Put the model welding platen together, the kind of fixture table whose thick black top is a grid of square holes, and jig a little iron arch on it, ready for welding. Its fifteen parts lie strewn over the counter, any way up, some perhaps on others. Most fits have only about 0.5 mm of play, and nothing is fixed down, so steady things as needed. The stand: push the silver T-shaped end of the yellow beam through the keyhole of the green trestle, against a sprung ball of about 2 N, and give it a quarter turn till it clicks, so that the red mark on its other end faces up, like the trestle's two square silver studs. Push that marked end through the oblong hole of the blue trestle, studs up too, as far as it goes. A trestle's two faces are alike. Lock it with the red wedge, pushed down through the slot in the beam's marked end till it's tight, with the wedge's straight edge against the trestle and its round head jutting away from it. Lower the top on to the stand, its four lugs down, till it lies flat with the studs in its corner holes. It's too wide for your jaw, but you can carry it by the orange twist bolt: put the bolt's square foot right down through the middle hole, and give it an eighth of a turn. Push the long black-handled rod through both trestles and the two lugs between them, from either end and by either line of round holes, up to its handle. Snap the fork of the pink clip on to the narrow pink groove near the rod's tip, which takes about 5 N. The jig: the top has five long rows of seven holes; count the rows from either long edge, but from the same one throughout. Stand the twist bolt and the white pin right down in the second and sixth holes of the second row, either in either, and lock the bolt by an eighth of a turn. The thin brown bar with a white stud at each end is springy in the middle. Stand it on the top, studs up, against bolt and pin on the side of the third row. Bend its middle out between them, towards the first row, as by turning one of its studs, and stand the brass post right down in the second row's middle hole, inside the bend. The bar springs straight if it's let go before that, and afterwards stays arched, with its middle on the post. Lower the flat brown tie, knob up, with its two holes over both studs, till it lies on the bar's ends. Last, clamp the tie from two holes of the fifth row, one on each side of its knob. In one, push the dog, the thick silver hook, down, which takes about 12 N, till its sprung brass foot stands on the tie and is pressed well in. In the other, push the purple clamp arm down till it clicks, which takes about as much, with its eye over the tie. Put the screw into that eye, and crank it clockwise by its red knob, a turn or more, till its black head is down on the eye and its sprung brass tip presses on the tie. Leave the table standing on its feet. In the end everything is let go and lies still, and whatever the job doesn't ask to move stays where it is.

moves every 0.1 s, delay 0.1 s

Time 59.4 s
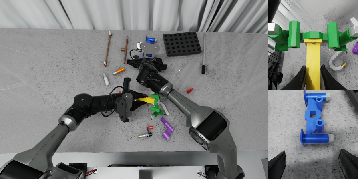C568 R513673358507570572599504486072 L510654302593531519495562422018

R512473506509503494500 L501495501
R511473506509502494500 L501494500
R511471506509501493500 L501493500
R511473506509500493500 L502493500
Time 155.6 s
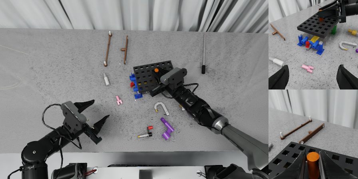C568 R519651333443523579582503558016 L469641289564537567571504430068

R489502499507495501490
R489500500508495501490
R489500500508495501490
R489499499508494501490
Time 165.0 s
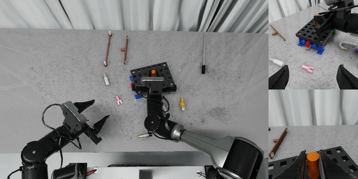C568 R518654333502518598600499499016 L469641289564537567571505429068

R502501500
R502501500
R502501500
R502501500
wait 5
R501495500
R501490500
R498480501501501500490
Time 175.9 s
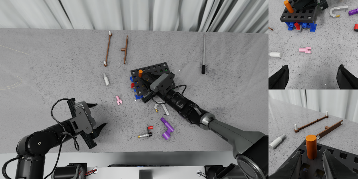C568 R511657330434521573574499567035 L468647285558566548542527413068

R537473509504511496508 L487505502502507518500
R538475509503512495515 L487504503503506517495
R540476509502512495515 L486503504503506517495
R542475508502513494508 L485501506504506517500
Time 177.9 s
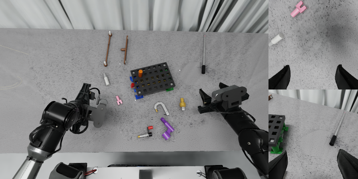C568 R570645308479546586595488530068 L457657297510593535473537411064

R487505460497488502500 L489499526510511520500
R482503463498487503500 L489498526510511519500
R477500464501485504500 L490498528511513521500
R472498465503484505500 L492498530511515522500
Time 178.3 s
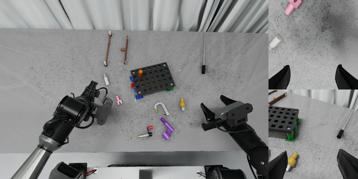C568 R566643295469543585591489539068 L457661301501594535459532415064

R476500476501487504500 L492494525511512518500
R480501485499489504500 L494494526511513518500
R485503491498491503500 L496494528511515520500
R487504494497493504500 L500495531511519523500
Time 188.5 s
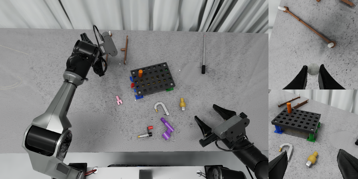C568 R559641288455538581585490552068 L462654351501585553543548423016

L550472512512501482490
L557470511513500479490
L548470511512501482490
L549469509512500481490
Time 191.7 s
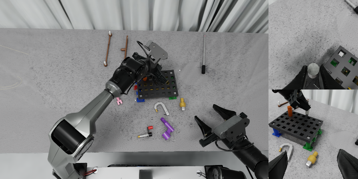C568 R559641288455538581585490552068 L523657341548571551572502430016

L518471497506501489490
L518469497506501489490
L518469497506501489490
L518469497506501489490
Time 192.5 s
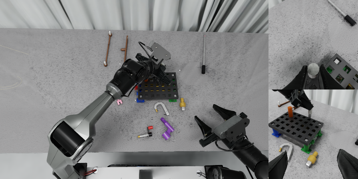C568 R559641288455538581585490552068 L528652339554566552571497430016

L500492504
L498497505
L497499505
L497500504
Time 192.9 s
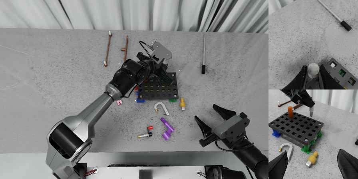C568 R559641288455538581585490552068 L529650339555564553571497429016

L497500504
L497500503
L498501502
L498501502
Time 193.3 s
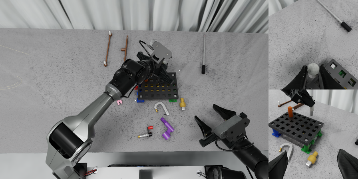C568 R559641288455538581585490552068 L528650339555564553571498429016

hold
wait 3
L502502496500503501490
L505502493500505501490
L507502490500507501490
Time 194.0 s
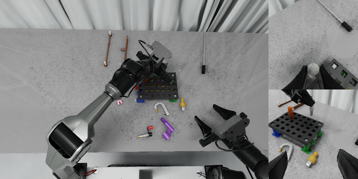C568 R559641288455538581585490552068 L528650339556564553569499428016

L508502487499508500490
L509503485498509500490
L509503483498510501490
L508504481498510501490
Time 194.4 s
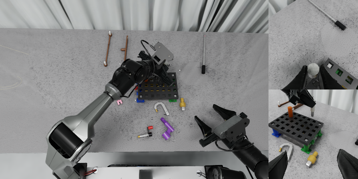C568 R559641288455538581585490552068 L531649337560563549563501422016

L508504480497510501490
L507504483497508500490
L507504484497507500490
L506505484497507500490
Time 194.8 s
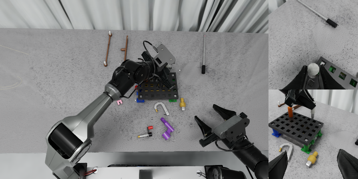C568 R559641288455538581585490552068 L533649334564563545556503417016

L506505483496507501490
L507506482496507501490
L507506482496507500490
L507506484496505500490
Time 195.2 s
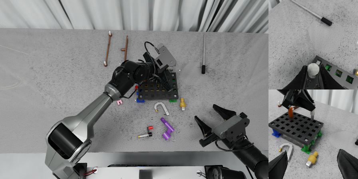C568 R559641288455538581585490552068 L533650332566563541551504414016

L506506485496504500490
L505506487495503500490
L504506488495502500490
L503505488495502499490
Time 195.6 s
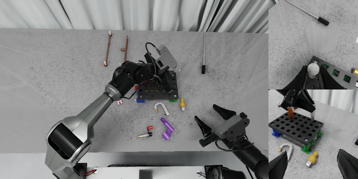C568 R559641288455538581585490552068 L534650331566563540549504413016

L503505489495502499490
L503505489495502499490
L503504491496501500490
L502502494
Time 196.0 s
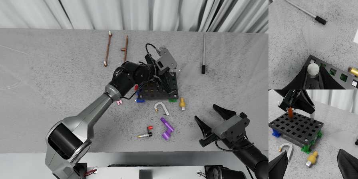C568 R559641288455538581585490552068 L535651330567564537548501412016

L501501496
hold
hold
hold
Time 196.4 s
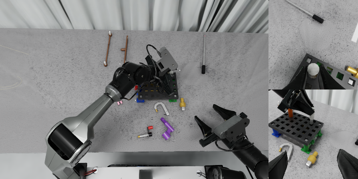C568 R559641288455538581585490552068 L535651329567565536547500412016

hold
hold
L500503499
L500505498
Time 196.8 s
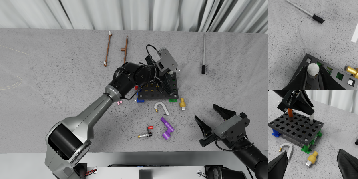C568 R559641288455538581585490552068 L535651328567565536548500412016

L501506499
L501505501
L501504501
L501504501
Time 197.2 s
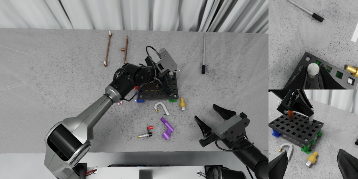C568 R559641288455538581585490552068 L535652328567565536548500412016

L501503501
L501503501
L501502501
L501502501
L501502501
L501502501
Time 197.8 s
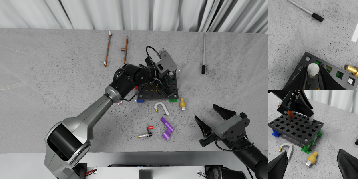C568 R559641288455538581585490552068 L535652328567565536547500412016

hold
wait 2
L501505501
L501509501
L500513500
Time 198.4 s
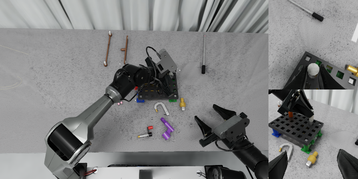C568 R559641288455538581585490552068 L535654328567565536548500412016

L500515500
L499518498499500501490
L498520497498501502490
L498521496496501504490
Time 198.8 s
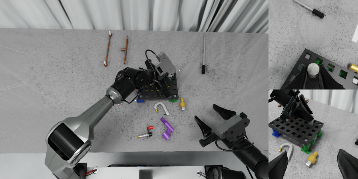C568 R559641288455538581585490552068 L535658328567564537548500412016

L497524494495502505490
L497525494494502505490
L496526494494502506490
L496526493494502506490
L496526493494501506490
L498512497497501503490
L500499500500500500490
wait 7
R504498511494503502500 L499501500500500500514
R509496521488505503500 L499501500500500500513
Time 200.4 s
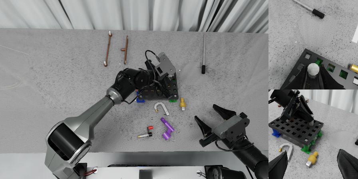C568 R559641288456539581585490552068 L535658328567564537548500412017

R514495532483508504500 L494496496500500500511
R515496537482509503500 L488489493
R511499527486506502500 L488487493
R510502526487506501500 L482479494501500499505
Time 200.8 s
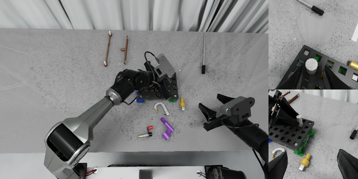C568 R565640300461552576590504543068 L534658326567565536547500412028

R510503529487507501500 L476476494500499499505
R510502527488507501500 L476478494
R512504529489508500500 L471476494500498499517
R512506531489508499500 L467475495499497499516
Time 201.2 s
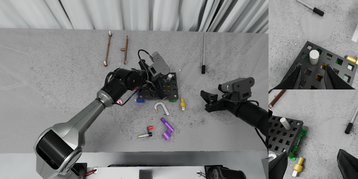C568 R568642311466563570593513533068 L527651325567564537548500413040

R511505531490508499500 L465476495499497499508
R512506532490509499500 L463477494499497498517
R513507532491509498500 L462478492499497498517
R513507533492509497500 L461479491499497498509
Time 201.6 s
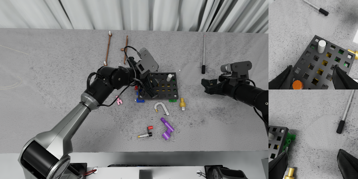C568 R573647323472572563596519520068 L515643324566564540552500414063

R513508532493510497495 L460483488499497497507
R513509532494510496495 L460488486498497497506
R513508531494510496500 L461492484498497497500
R509500520498506496500 L474496488498498497500
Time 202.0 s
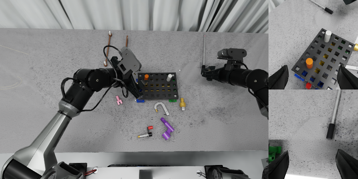C568 R577656336480580556598520506064 L501637320566562543555500417070

R509499519499506495500 L475499486498498497500
R509500521499507495500 L472501483498498496500
R511502527499509494500 L467502479498498495500
R510496518500506494500 L477502484498499496500
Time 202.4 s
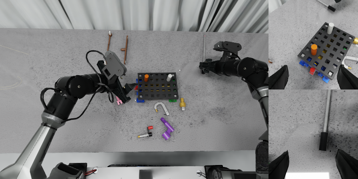C568 R579663345486585551598520495064 L491636316565560546558499419070

R510494516501505494500 L480503481499498495500
R510493517502505494500 L478506477499497494500
R510496521502507493500 L472507472499497493500
R508489513503504494500 L482506481499499495500
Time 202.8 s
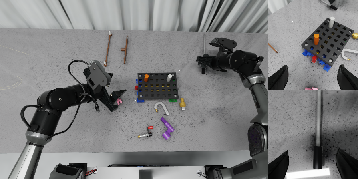C568 R581671353491588546597518485064 L481635309565556552562500421070

R507482507505502494500 L486508479500499494500
R507476504506501494500 L487510475501497493500
R506474504506501494500 L485512472501497492500
R506472503507500494500 L490510478500498492500
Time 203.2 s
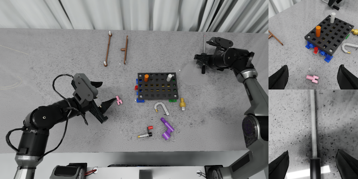C568 R582676356494590544597516480064 L474636301564550558566504425070

R505470501507499494500 L495511482500499492500
R505468499507498495500 L498511485500499492500
R505466498507498495500 L500512486500499492500
R505467497507498495500 L501510489499500492500
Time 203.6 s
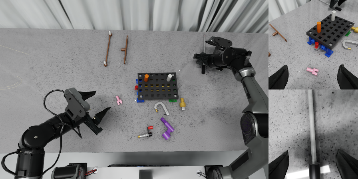C568 R582677357495590544597515479064 L470638294563544564569508428070

R505467497507498495500 L502509491498500492500
R505467496507498495500 L503508493497501492500
R504469497507498495500 L504507495496501492500
R502474497506498497500 L505507496497502492500
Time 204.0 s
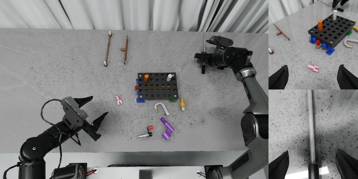C568 R584673357497589546597513481064 L468639291561541568571510430070

R501484498504499498500 L505507496497501492500
R500494498 L506507496497501492500
L507506498496502492500
L507505500495503491500
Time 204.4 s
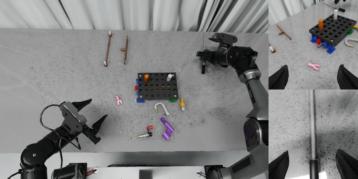C568 R584669356498587549598512482064 L468640289560539570572513432070

L507504502495503492500
L507503502494503492500
L507503502494503492500
L507503502494503492500
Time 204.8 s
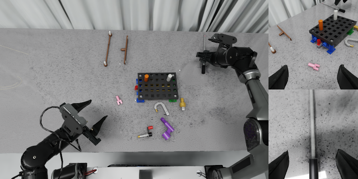C568 R584669356498587549598512482064 L468640289560538570572512432070

L506503502495502493500
L504503502496502495500
L502502501498501497500
hold
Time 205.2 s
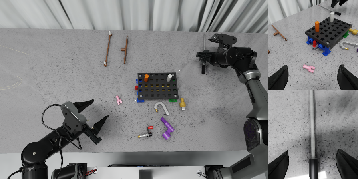C568 R584669356498587549598512482064 L469641289564537567571505430070

hold
hold
hold
R500506503500500500480
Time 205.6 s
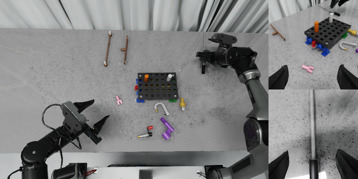C568 R584669356498587549598512482064 L469641289564537567571504430070

R499511506500500500480
R499517509500500500477
R499521509499500500486
R500519507498500500494
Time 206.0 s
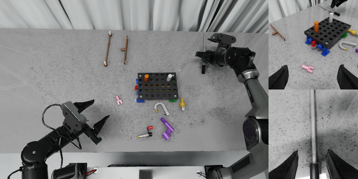C568 R583671358498586550598512482031 L469641289564537567571504430070

R500516506
R500513506
R499511507
R499508506
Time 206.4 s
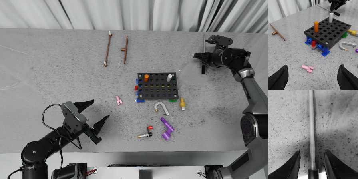C568 R583676359498587549598512482031 L469641289564537567571504430070

R499507506
R500506507
R500506507
R500505506
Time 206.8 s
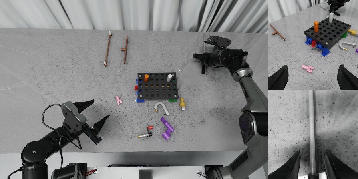C568 R583678360499587548598512482031 L469641289564537567571504430070

R500503505
R500501504
R500500504
R500500504
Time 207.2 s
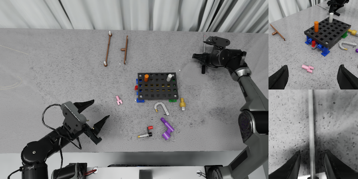C568 R583679361499587548598512482031 L469641289564537567571504430070

R500500503
R500500503
R500499502
R500499502
hold
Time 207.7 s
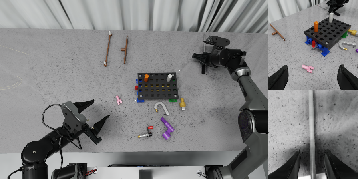C568 R583679362499587549598512482031 L469641289564537567571504430070

hold
hold
hold
R500501499500501500469 L504497502496499495500
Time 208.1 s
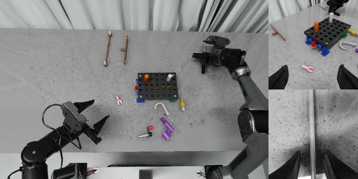C568 R583679362499587549598512482031 L469641289564537567571504430070

R500501499500501500469 L508493503492498489500
R499490499500501500484 L512490505488497484500
R499480499500501500495 L513485507487496482500
R490469496500500503495 L513484508487495482500
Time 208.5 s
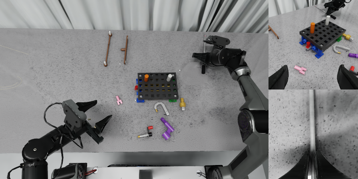C568 R583678362499587549598512482006 L473640289568536563571486431070

R482461493500499505495 L513484508486495482500
R484467492501499505495 L509487507491496487500
R477469489501499507495 L507488506492497489494
R471470487500498509495 L508488505493497491494
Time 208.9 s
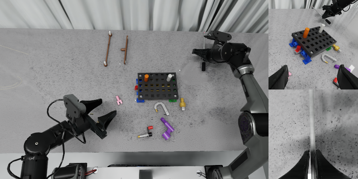C568 R579670361495587549597515483006 L476637291572534561570465437068

R465469485500498511495 L509487505492497490500
R472474488500498509495 L507489504494498492500
R471475486500498510495 L506490504494498492500
R468475484500497511495 L508489504494498492500
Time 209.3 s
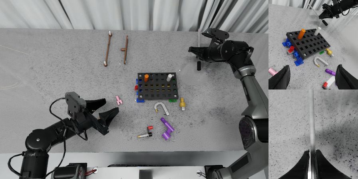C568 R570663357486587548596523485007 L479636292574533559567452443064

R462474481499497512495 L510488504492498491500
R468478484499497510495 L508489504494498493500
R468480483499497511495 L507489504494498492500
R466480481499497512495 L508489503493498492500
